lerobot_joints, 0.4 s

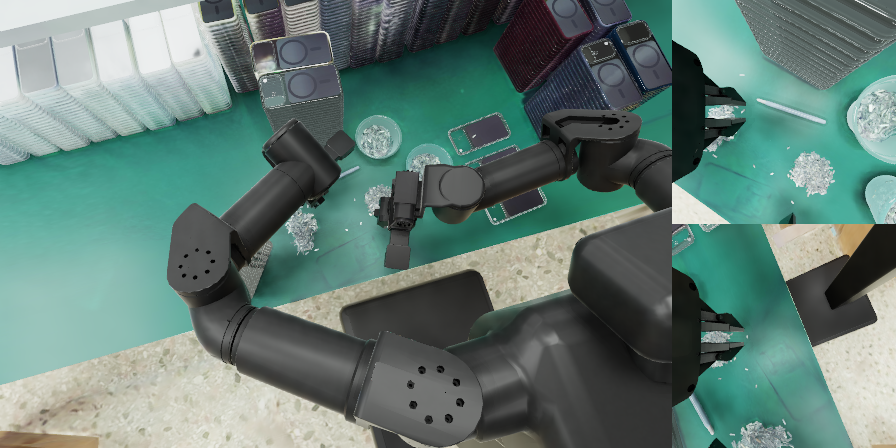R joints -60 -6 98 -96 32 27 82, 283 115 53, 0 0 -100, 38 93 0, 17. L joints -74 55 -95 -105 50 71 -21, 394 283 49, 0 0 -100, -87 -49 0, 20. Camera 127 293 968, 20 -6 -98, -27 -96 0
{"right_j1.pos": -59.7, "right_j2.pos": -5.9, "right_j3.pos": 98.2, "right_j4.pos": -96.4, "right_j5.pos": 32.2, "right_j6.pos": 27.2, "right_j7.pos": 81.7, "right_grip.pos": 16, "left_j1.pos": -74.3, "left_j2.pos": 54.7, "left_j3.pos": -95.5, "left_j4.pos": -105.3, "left_j5.pos": 49.7, "left_j6.pos": 71.3, "left_j7.pos": -21.2, "left_grip.pos": 19}

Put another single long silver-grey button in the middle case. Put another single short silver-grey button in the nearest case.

{"right_j1.pos": -58.8, "right_j2.pos": -5.5, "right_j3.pos": 99.0, "right_j4.pos": -94.0, "right_j5.pos": 32.3, "right_j6.pos": 26.0, "right_j7.pos": 80.0, "right_grip.pos": 17, "left_j1.pos": -73.2, "left_j2.pos": 54.1, "left_j3.pos": -96.1, "left_j4.pos": -103.4, "left_j5.pos": 48.9, "left_j6.pos": 69.5, "left_j7.pos": -20.9, "left_grip.pos": 19}
